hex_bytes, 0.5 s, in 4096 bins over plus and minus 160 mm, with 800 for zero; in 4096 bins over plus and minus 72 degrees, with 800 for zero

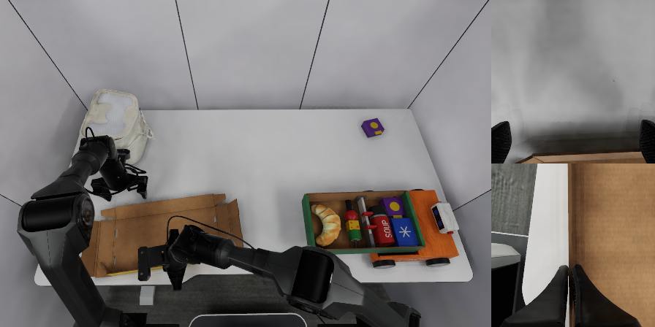R -199 815 147, -39 92 -2, -15 -4 99, 3. L -351 824 349, 0 99 -15, 100 1 8, 98. Camera 856, 0 87 49, 100 0 0

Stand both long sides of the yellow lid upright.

800800800800800800FFF73E80B8CF8027AC83F001
